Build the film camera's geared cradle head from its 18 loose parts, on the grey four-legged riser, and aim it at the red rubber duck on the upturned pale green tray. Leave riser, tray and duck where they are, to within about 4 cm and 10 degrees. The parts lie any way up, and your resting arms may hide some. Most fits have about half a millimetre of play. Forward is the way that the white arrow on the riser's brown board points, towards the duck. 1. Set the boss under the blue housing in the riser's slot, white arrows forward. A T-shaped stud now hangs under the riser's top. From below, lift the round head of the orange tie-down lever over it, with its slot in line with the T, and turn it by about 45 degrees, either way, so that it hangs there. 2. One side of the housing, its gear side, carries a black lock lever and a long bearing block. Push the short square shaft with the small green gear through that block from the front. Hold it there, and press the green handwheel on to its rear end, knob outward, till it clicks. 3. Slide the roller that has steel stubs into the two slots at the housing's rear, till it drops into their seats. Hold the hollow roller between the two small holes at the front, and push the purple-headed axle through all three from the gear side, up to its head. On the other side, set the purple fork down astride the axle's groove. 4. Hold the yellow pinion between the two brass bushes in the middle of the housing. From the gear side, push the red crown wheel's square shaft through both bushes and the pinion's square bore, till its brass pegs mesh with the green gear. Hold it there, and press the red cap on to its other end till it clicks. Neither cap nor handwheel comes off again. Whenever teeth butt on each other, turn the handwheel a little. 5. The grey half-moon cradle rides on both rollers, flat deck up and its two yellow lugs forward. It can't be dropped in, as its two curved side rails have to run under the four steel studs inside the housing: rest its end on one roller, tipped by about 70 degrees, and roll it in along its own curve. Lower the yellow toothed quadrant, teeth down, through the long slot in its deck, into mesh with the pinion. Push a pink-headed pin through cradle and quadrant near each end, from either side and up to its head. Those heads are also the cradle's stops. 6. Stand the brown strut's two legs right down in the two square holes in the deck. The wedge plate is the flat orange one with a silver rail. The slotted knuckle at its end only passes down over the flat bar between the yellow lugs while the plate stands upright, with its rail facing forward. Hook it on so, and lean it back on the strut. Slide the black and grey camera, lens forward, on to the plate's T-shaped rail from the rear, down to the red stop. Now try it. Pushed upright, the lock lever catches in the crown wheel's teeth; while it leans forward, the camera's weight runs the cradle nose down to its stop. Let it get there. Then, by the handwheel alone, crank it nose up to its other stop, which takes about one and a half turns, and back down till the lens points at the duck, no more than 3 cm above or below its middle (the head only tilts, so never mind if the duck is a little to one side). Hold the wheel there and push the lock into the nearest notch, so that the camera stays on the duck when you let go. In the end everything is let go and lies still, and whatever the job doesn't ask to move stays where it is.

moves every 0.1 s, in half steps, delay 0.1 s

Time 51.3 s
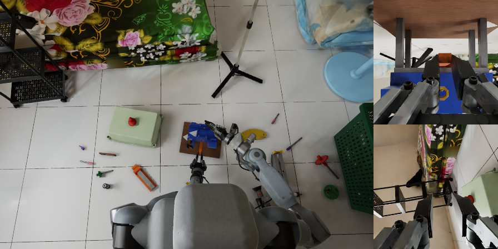C571 R526797357425516565510599487024e625765232 L521856331513550586401501515014e436781239

L502498506
L502498506
L502496506
L502496506
L502498506
L502498506
L502496506
L502496506
L502498506
L500498504
L500500500500500500490
L500500500500500500514
L500500502500500500514
L500500500500500500511
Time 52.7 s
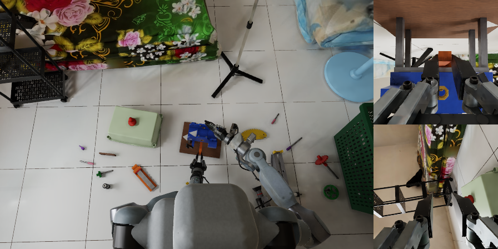C571 R526797357425516565510599487024e625765232 L521856331513549586401502514019e436781240

L500504498
L500504496
L500504496
L500506496
L500506496
L498506496
L498506496
L500506496
L500506496
L498506496
L498506496
L500506496
L500506496
L500506496
L500506496
L500506496
L500506496
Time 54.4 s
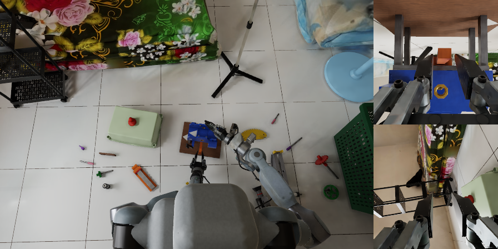C571 R526797357425516565510599487024e625765232 L521855331513549586401502514026e436781240

L500504496
L500502496
hold
hold
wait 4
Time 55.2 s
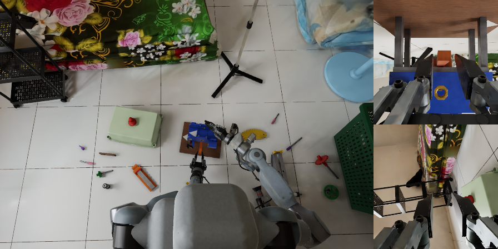C571 R526797357425516565510599487024e625765232 L521856331513549586401502514026e436781240

hold
hold
R523508490496504496540 L498498496
R544516479493510491540 L498496494496500502500
R575530464487516483540 L495494484490500503500
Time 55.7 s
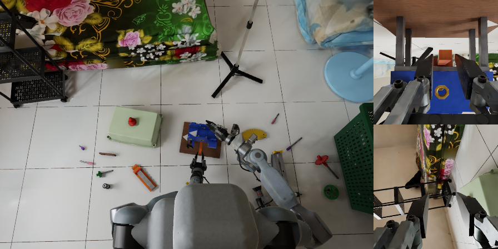C571 R529798356427519566512598485044e627762230 L521855330513550586401501515026e435781239

R592536453483518481540 L496486480488500501500
R602538448484518479535 L494478469484500501500
R605540444482520479522 L493472461480498502500
R607540444482520477509 L476452474478492500540
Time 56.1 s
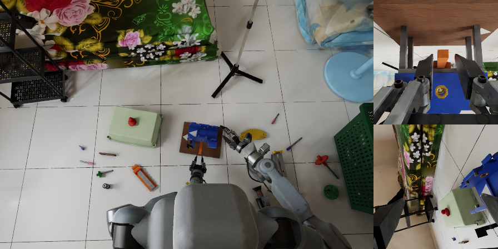C571 R549806348441536572523593472095e635751219 L520853324512560579401500515026e432780238

R605540444482520477500e526434448 L461438491478488500540
R605540444482520479500e518440451 L419460514480476502533
R607540444482520479500 L388490523480466502514
R609540446482520477500 L368514520480462504505
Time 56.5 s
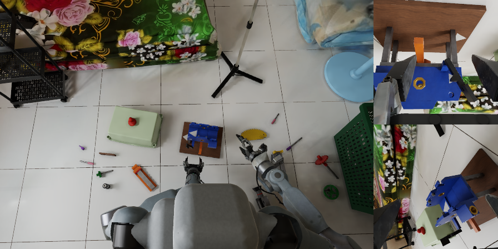C571 R571814337460554574532584456099e641737210 L508846322502573568400500502067e428778235

R607540446482520477500 L368520516482460505500
R607542444482520479500 L369524504482460503500
R609542444484522479500e497468466 L368524498480460502500
R609542444484522477500e493478467 L364522489480460500500
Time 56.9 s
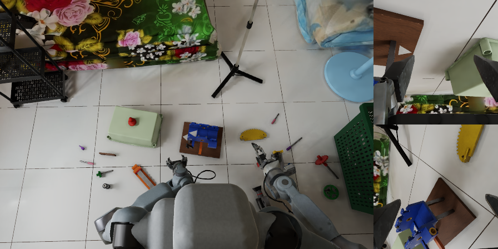C571 R594822327481568571537572441099e644726205 L483851323483583554403496475069e425776232

R609540444482522477500 L367520488482460501500
R610540446482520479500 L365518479484458501500e492492469
R612540447482520479500 L367518476484458499500e495494467
R614542447482522477500 L368518464482456497500
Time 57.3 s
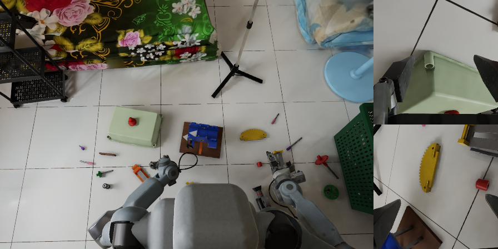C571 R616830316503578563538557427099e643722200 L457855319471589535414492449069e421774228

R612540449482522477500e493508489 L366512464482454497500
R610542446482520477500e492514493 L367506460484452495500
R612540449484522477500 L367504458486450495500
R612542449484522477500 L367500454489448493500
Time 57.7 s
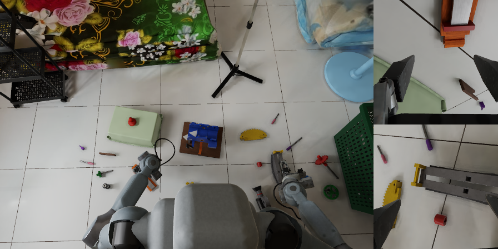C571 R639838305526583550534541415099e643723200 L432858310468594513434487426069e418771224

R612542449484522477500 L369496452491446491500
R612540449484522477500 L367486452493442489500e447458488
R612540449482520479500 L367482454495440488500e436450493
R612542449482520479500 L360472465499438486500
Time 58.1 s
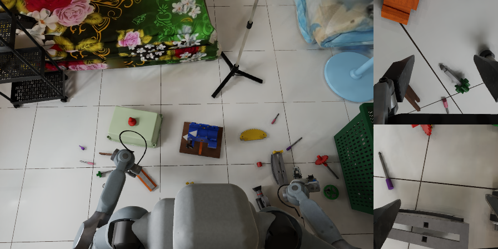C571 R661846295546582535525525407099e643727203 L409856300476597494467486407069e410765220

R614540451484522477500e485552515 L368468470503436482500
R612542449484522477500e477562514 L365460483511434483500e447442484
R610544446484522479500 L364458493518432481500e441434485
R600538454485520481500 L373482502517444485500
